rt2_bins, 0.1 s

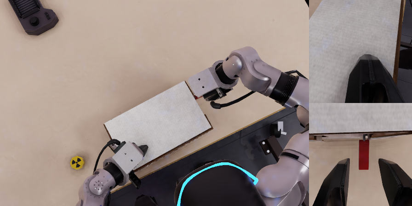R 270 -143 67, -2 40 -92, 100 3 0, 37. L 198 61 89, 27 -77 -57, -95 -32 -1, 0. Camera 123 67 918, 20 -9 -98, -41 -91 0

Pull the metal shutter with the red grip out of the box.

0 128 128 128 128 128 128 137 128 128 128 128 128 128 255
